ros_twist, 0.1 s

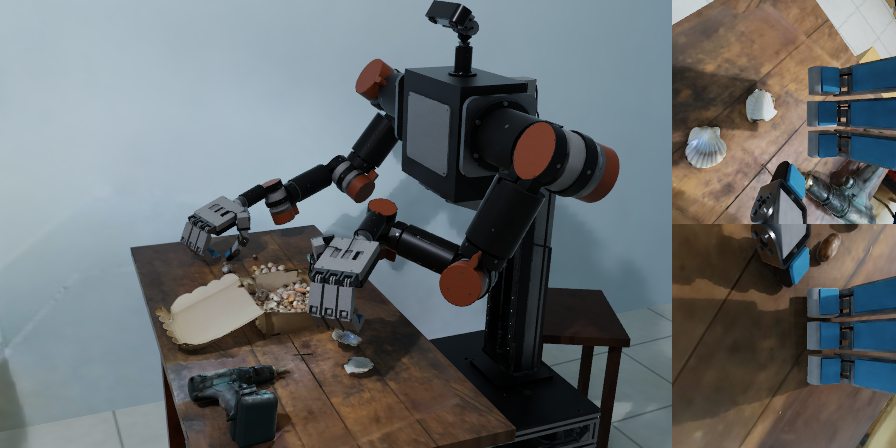R 567 -347 7, -3 -17 -98, -100 7 2, 11, tips -99 -72 132, -86 -91 121, -60 -105 115, -36 -123 113. L 480 343 138, -9 -8 -99, 21 97 -10, 15, tips -99 72 131, -88 97 123, -61 110 119, -34 124 112. Camera 948 1675 859, -32 -88 -34, -94 34 0

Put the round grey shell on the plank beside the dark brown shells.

right_twist: {linear: {x: -0.103, y: 0.018, z: 0.055}, angular: {x: 0.09, y: 0.00, z: 0.19}}
right_gripper: {position: 0.018}
right_thumb: {thumb_x: -0.001, thumb_y: 0.010, thumb_z: 0.007}
right_index: {index_x: -0.018, index_y: -0.028, index_z: 0.024}
right_middle: {middle_x: -0.017, middle_y: -0.028, middle_z: 0.025}
right_ring: {ring_x: -0.015, ring_y: -0.029, ring_z: 0.024}
left_twist: {linear: {x: 0.000, y: 0.000, z: 0.000}, angular: {x: 0.00, y: 0.00, z: 0.00}}
left_gripper: {position: 0.016}
left_thumb: {thumb_x: 0.000, thumb_y: 0.000, thumb_z: 0.000}
left_index: {index_x: 0.000, index_y: 0.000, index_z: 0.000}
left_middle: {middle_x: 0.000, middle_y: 0.000, middle_z: 0.000}
left_ring: {ring_x: 0.000, ring_y: 0.000, ring_z: 0.000}
